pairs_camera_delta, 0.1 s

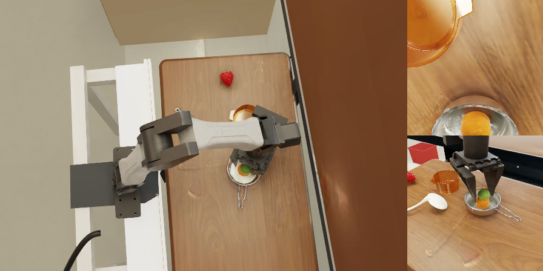R 115 91 1272, -2 23 97, 90 42 -8, 50. Camera 1298, 0 -23 -97

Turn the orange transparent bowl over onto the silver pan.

position x=+1 y=-1 z=-4 rotation rx=+0.0 ry=+0.5 rz=-0.1 grip=-1
